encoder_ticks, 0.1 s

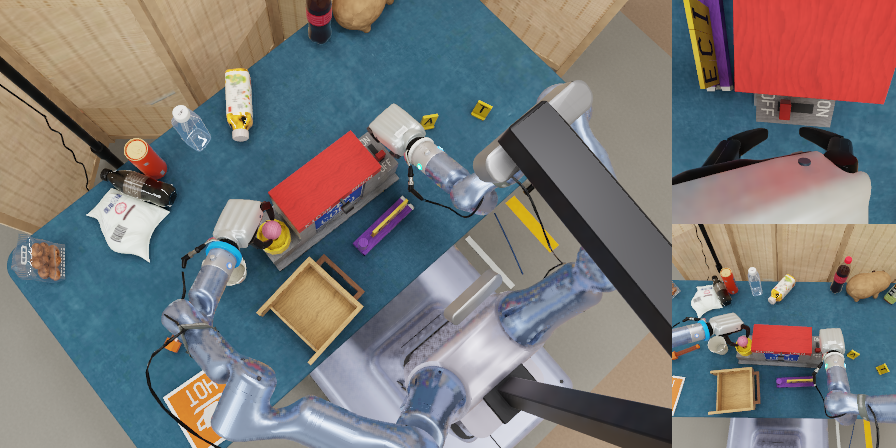R joints 70 -73 23 -114 13 79 -65, 454 -181 149, 0 0 -100, 100 4 0, 32, tips -2 74 130, 0 128 137, -11 89 83, -29 88 80, -49 93 78. L joints -68 -74 13 -47 119 56 -75, 475 141 155, -41 -40 -82, 70 -71 0, 42, tips 8 63 135, 10 126 142, 16 85 84, 33 86 78, 51 92 73. Camera 204 194 1292, 16 -15 -98, -66 -75 1
2846,1219,2309,750,2190,2947,1312,32,-2,74,130,0,128,137,-11,89,83,-29,88,80,-49,93,78,1275,1205,2191,1515,3407,2686,1194,42,8,63,135,10,126,142,16,85,84,33,86,78,51,92,73

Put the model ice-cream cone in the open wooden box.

2846,1219,2309,750,2190,2947,1312,29,-2,74,130,0,128,137,-11,89,83,-29,88,80,-49,93,78,1237,1287,2203,1454,3416,2688,1160,20,8,63,135,10,126,142,16,85,84,33,86,78,51,92,73
